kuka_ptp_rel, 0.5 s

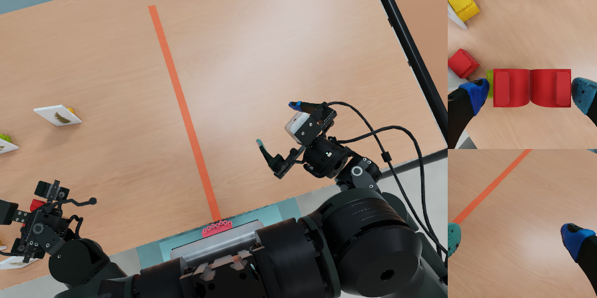R joints -42 30 12 115 17 24 -5, 225 -179 190, 80 40 -45, 49 -86 10, 92. L joints 7 -5 -29 93 -9 27 54, 219 364 87, 31 46 -83, 82 -57 0, 78. Camera 57 -10 899, 21 -7 -97, -31 -95 0

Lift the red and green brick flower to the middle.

L: PTP_REL {A1 -0.03, A2 0.03, A3 -0.05, A4 -0.01, A5 -0.01, A6 -0.03, A7 -0.01}
L: GRIP(22.4)
